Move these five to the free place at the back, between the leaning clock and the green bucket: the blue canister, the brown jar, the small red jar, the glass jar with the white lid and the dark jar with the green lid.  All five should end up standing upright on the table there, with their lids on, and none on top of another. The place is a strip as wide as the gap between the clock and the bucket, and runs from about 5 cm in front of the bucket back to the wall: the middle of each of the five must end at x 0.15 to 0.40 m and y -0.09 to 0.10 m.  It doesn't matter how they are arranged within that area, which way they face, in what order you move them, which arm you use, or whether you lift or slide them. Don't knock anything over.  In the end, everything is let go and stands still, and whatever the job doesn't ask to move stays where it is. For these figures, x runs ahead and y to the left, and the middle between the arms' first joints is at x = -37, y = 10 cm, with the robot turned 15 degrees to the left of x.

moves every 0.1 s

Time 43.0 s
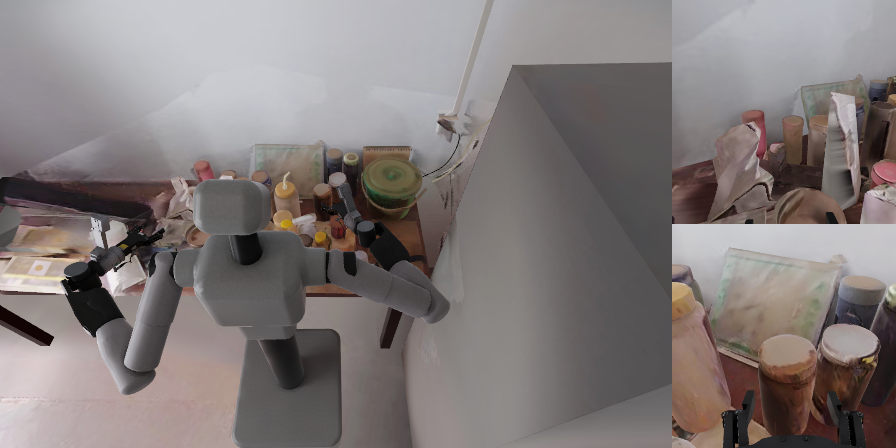C551 R492756484453530583587501549070e563727359 L338739439537526589593498463070e366741319

R521520469494499497500
R524525466493498496500
R526527463492498496500
R522527467492501496500
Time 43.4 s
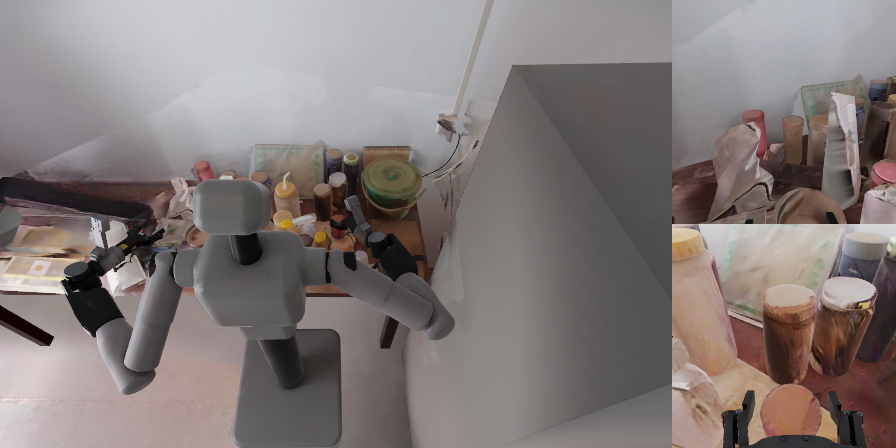C551 R501766471453540578586501551070e561721347 L338739439537526589593498463070e366741319

R518526473492504496500
R507521483494506497500
R501517493496508497500
R496511498497507499500
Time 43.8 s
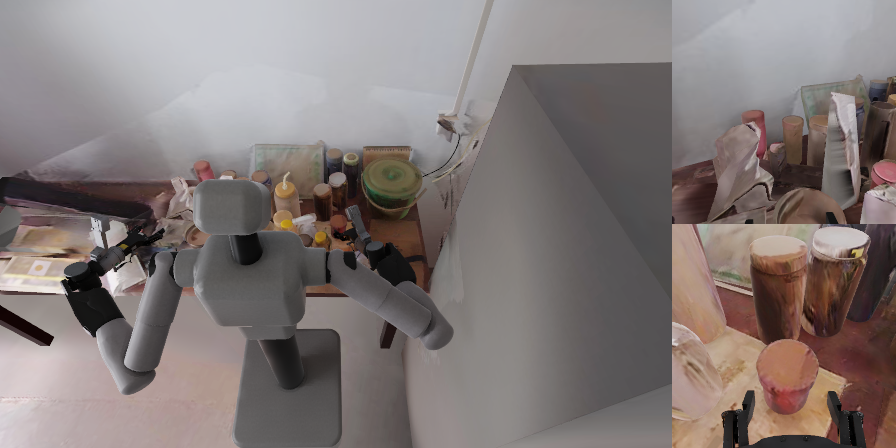C551 R504774465462549579590501543070e559721341 L338739439537526589593498463070e366741319

R495506501499505500500
R497501502
R498499501
R500498501
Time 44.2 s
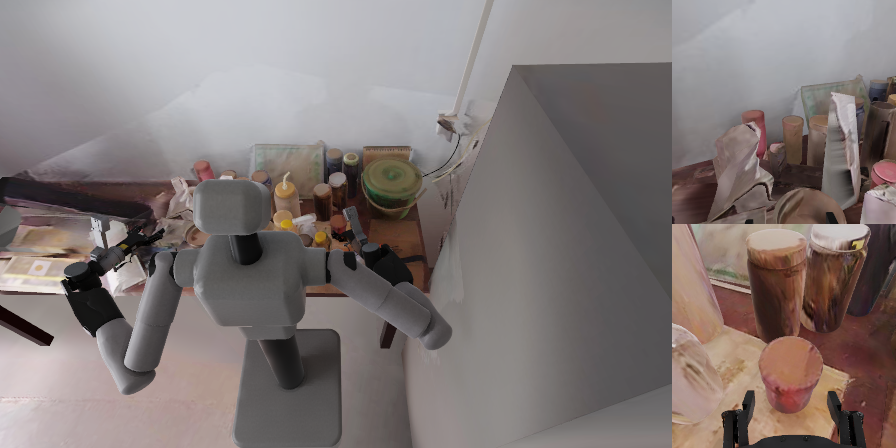C551 R503776465465549580592501540070e559722342 L338739439537526589593498463070e366741319

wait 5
R497501508
R494503514
R494504516
R494503515
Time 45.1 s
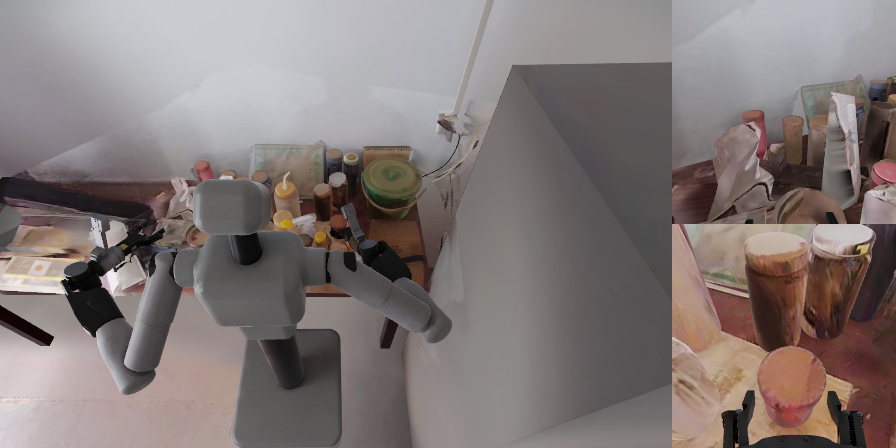C551 R501776470465549580592501540070e560724347 L338739439537526589593498463070e366741319

R495502513
R496502511
R499502506500500500484
R500501502499500500484
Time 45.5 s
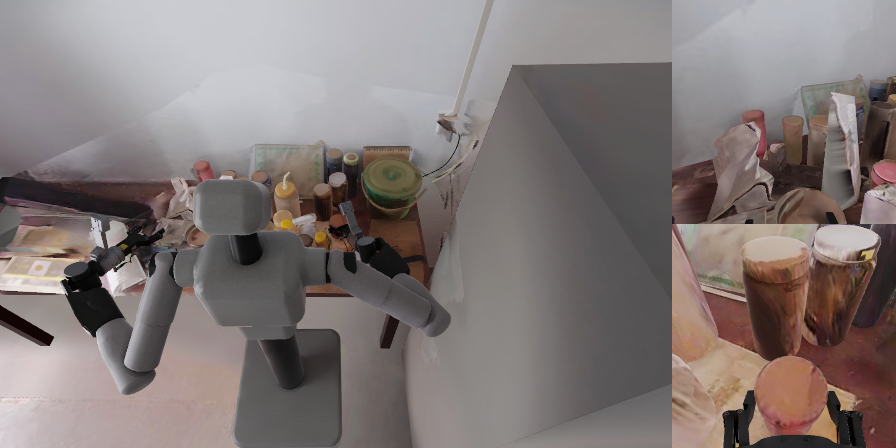C551 R499777473465549580592501540068e561726351 L338739439537526589593498463070e366741319

R500501500499500500486
R500501500500500500486
R500501500500500500486
R502494502
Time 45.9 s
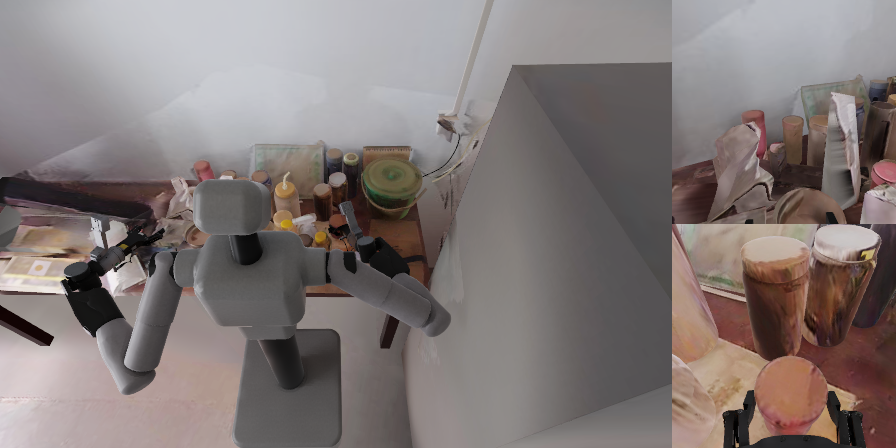C551 R500777473465549580592501540068e561726351 L338739439537526589593498463070e366741319

R504486504
R504481506
R502480506
R501488504
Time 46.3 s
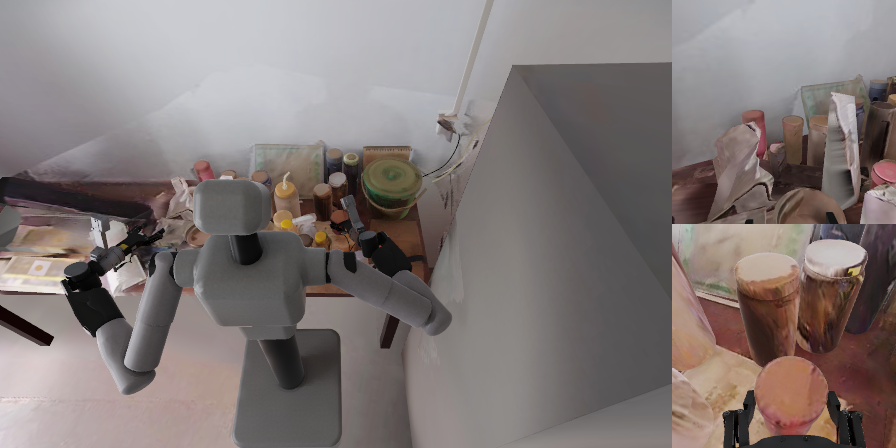C551 R501771475465550580592501539068e562725352 L338739439537526589593498463070e366741319

R500494502
R499498501
R499498501
R499498501
R500498501
R500498501
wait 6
R502502507500501500490
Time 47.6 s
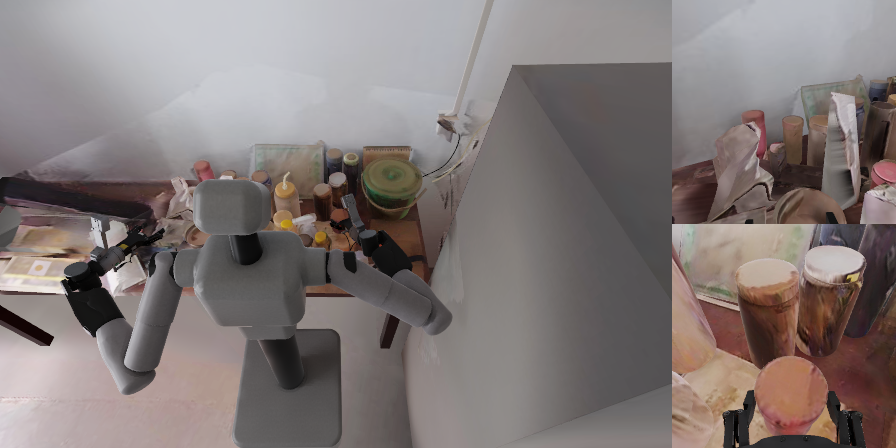C551 R501771476465549580592501540068e562725353 L338739439537526589593498463070e366741319

R505504513500502500490
R510504525500505499490
R513501534500506500490
R512501536501506500490
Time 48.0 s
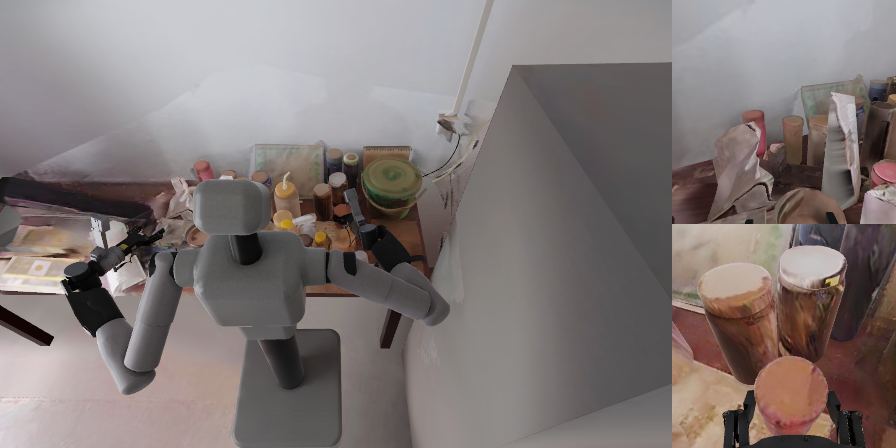C551 R505773485470550581594502534068e562728360 L338739439537526589593498463070e366741319

R512504534501506499490
R506508521501504500490
R503508512
R500510504
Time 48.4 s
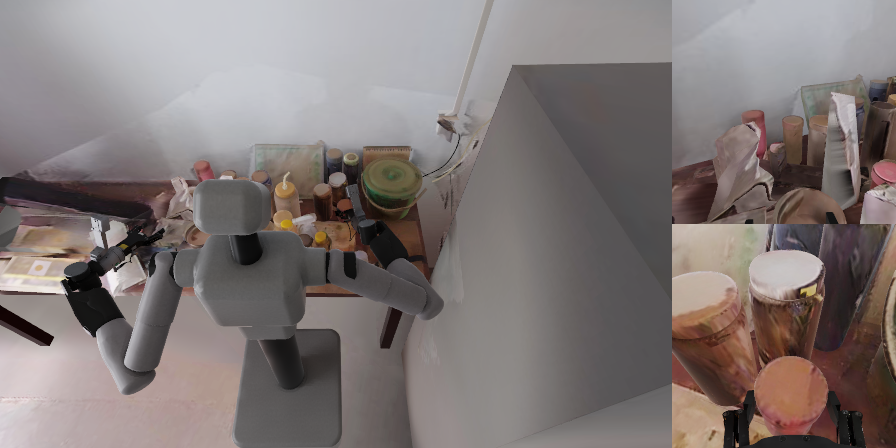C551 R507775493474549583596501529068e561733366 L338739439537526589593498463070e366741319

R500510501
R499506500
R500503500
hold
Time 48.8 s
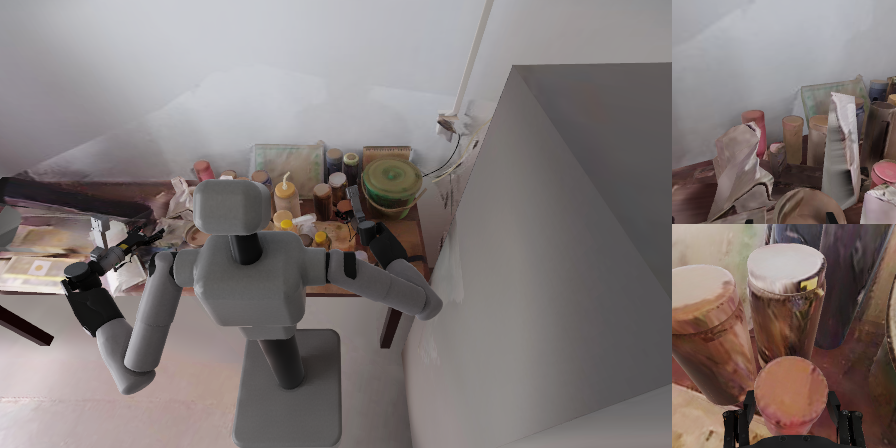C551 R507777493474549583596501529068e560734366 L338739439537526589593498463070e366741319

R500502499
R500502499
R500502499
R500502499
R500502499
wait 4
R500501500499500500514
hold
hold
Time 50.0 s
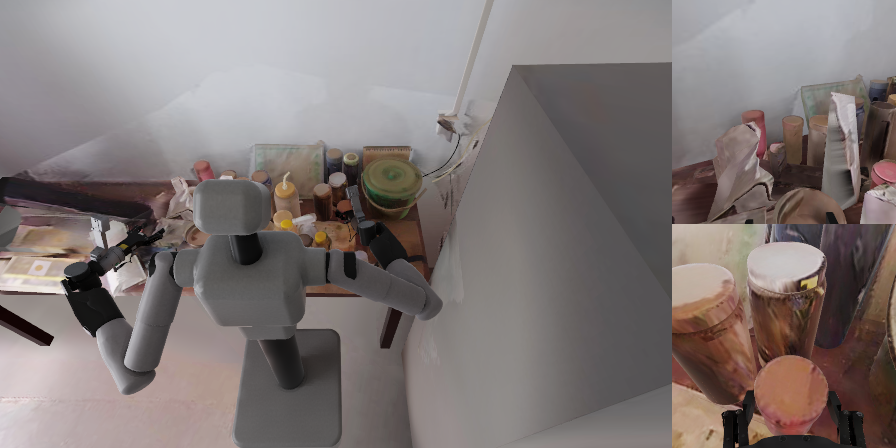C551 R507777493474549583596501529069e560734366 L338739439537526589593498463070e366741319

hold
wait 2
R502496493
R504492487
R506486479
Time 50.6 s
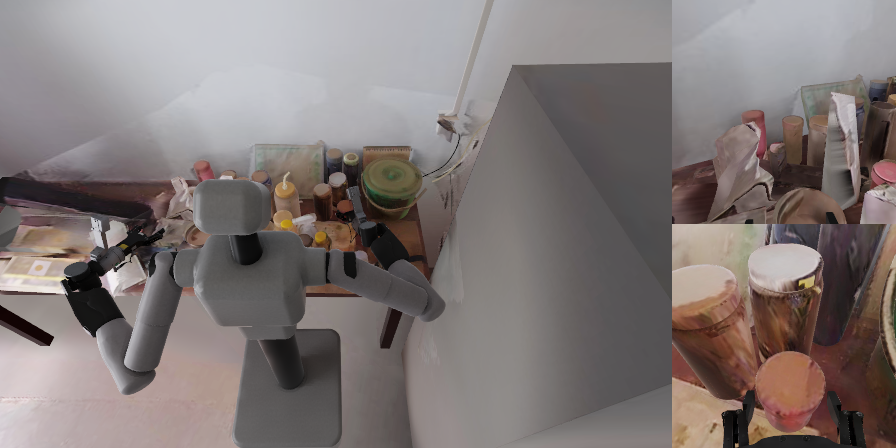C551 R508775490474549583596502529069e562731363 L338739439537526589593498463070e366741319

R508483473
R508483470
R507484470
R506489476
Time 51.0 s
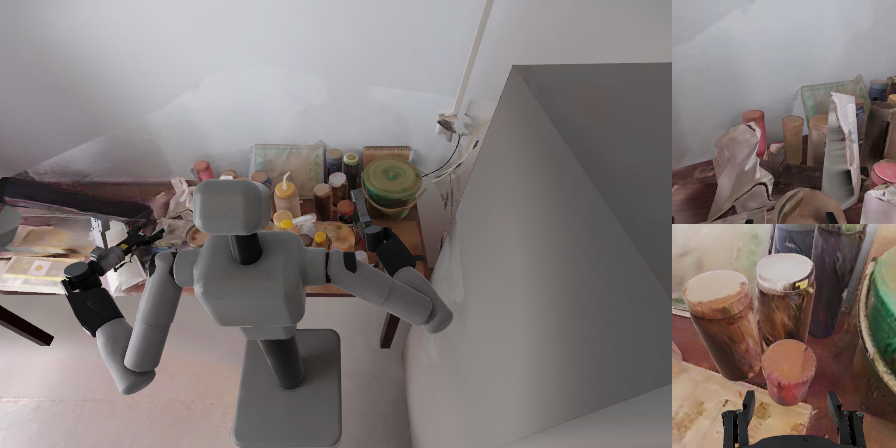C551 R511768480474549583596501529069e562724352 L338739439537526589593498463070e366741319

R505492483
R502496491
R500498496
hold
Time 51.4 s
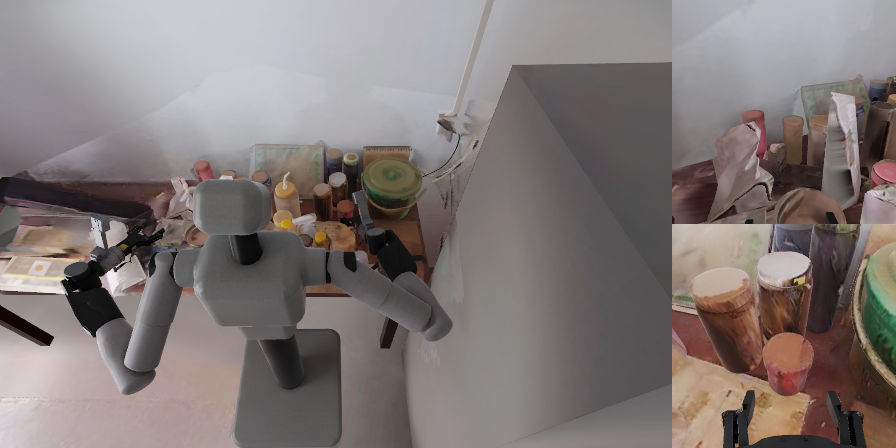C551 R513766476474549583596501529069e561724347 L338739439537526589593498463070e366741319

hold
hold
hold
hold
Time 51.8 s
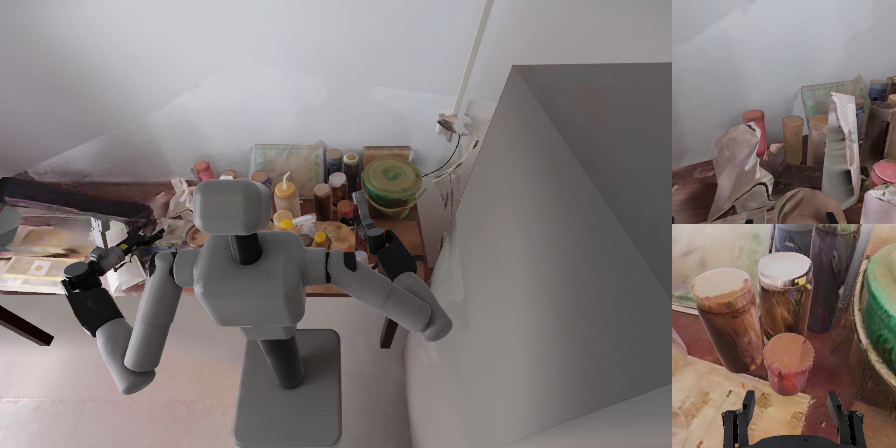C551 R512766476474549583596501529069e561724347 L338739439537526589593498463070e366741319

hold
hold
hold
hold
